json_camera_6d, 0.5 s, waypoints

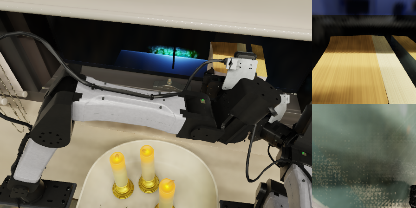R 228 21 659, -58 -46 67, 78 -7 62, 94. L 179 -75 582, 19 -67 72, 98 15 -12, 80. Camera 683, 0 -66 -75
{"right": {"position": [0.228, 0.021, 0.659], "rotation": [0.244, -0.884, -0.398, 0.779, -0.066, 0.624], "gripper": 0.094}, "left": {"position": [0.179, -0.075, 0.582], "rotation": [0.023, -0.727, -0.687, 0.981, 0.149, -0.125], "gripper": 0.080}}

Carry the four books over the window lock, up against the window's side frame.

{"right": {"position": [0.205, 0.041, 0.638], "rotation": [0.251, -0.892, -0.375, 0.688, -0.109, 0.718], "gripper": 0.094}, "left": {"position": [0.174, -0.064, 0.540], "rotation": [-0.104, -0.742, -0.662, 0.964, 0.089, -0.252], "gripper": 0.047}}
